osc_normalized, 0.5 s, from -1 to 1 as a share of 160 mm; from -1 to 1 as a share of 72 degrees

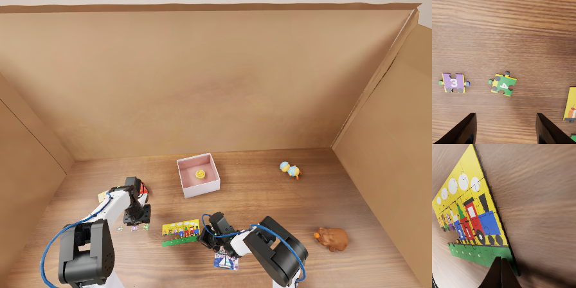R 258 32 14, 26 68 -68, -27 -63 -73, 2. L 324 274 65, 2 0 -100, 10 -99 0, 45. Camera -47 -32 909, 70 -3 -72, -6 -100 -1

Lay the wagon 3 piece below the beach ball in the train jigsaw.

[0.000, 0.001, -0.001, 0.000, 0.000, 0.000, 0.94, -0.010, 0.199, -0.076, -0.004, 0.012, -0.015, 0.03]
